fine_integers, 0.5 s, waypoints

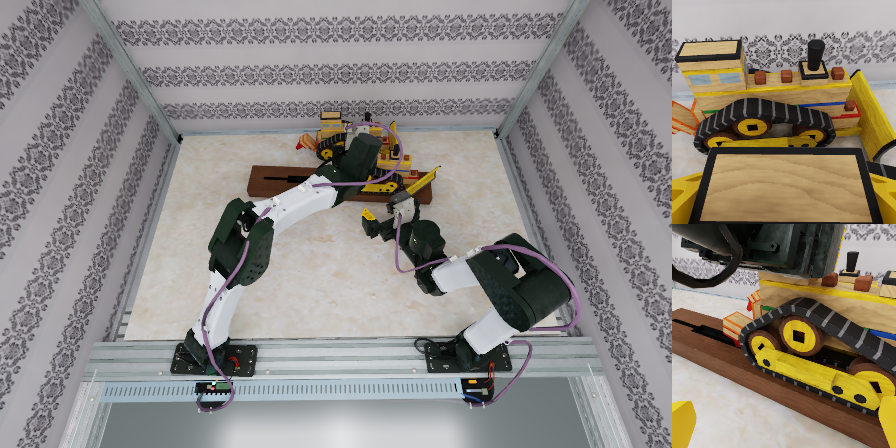R 358 -117 131, 89 44 -10, 44 -90 1, 93. L 509 -48 181, 90 -7 -42, -8 -100 -1, 63. Camera -102 2 848, 49 1 -87, -1 -100 -1
35822,-11679,13085,-20761,-4896,-18750,9278,50914,-4772,18082,26145,-1134,16708,6304

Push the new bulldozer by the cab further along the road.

35837,-11689,13093,-20767,-4888,-18750,9275,50386,-6045,18018,26029,-1145,16543,2219
